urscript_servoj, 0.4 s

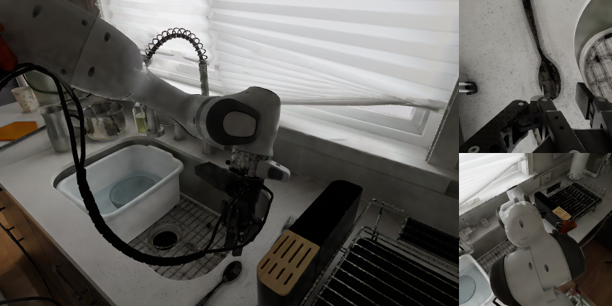R joints -1 22 -24 -104 -8 104 -2, 465 -274 54, -46 -12 -88, 29 92 -28, 28. Camera 141 -556 563, 64 56 -52, 65 -76 -2
servoj([-0.0251, 0.3843, -0.4223, -1.8190, -0.1437, 1.8199, -0.0281])
rq_move(171)

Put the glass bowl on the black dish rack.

servoj([0.0746, -0.0324, -0.3863, -2.1958, -0.0792, 1.9450, 0.3000])
rq_move(131)
